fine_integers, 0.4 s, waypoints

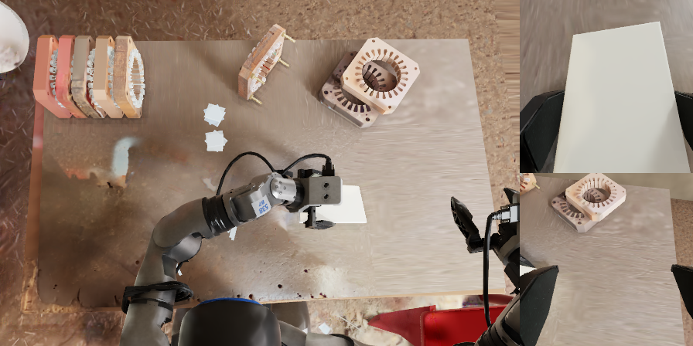R 232 -366 244, 79 13 -60, 16 -99 -1, 82. L 254 -181 39, -7 -77 -63, -100 6 4, 76. Camera 146 -3 860, 20 -5 -98, -1 -100 5
23236,-36649,24425,-27331,-2129,-13721,8176,25355,-18141,3908,16442,-17076,7407,7640

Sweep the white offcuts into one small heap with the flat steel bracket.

23222,-36673,24426,-27331,-2126,-13722,8180,26131,-19113,1478,16992,-16788,7726,6122
